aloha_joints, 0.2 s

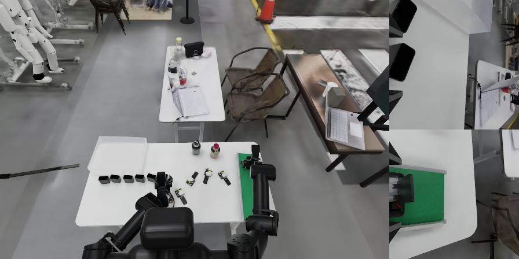R joints -33 -30 3 -68 -21 63 9, 607 -466 104, 61 -5 -79, -8 -100 -1, 71. L joints -11 17 -40 -95 43 23 52, 521 86 78, 85 8 -51, 10 -100 1, 69. Camera -62 -56 1307, 62 -4 -78, -3 -100 3
[-0.197, 0.298, -0.704, -1.665, 0.758, 0.397, 0.900, 0.65, -0.584, -0.530, 0.057, -1.180, -0.368, 1.093, 0.165, 0.67]

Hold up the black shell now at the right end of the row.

[-0.197, 0.298, -0.704, -1.665, 0.758, 0.397, 0.900, 0.65, -0.538, -0.550, 0.018, -1.297, -0.396, 1.172, 0.143, 0.69]
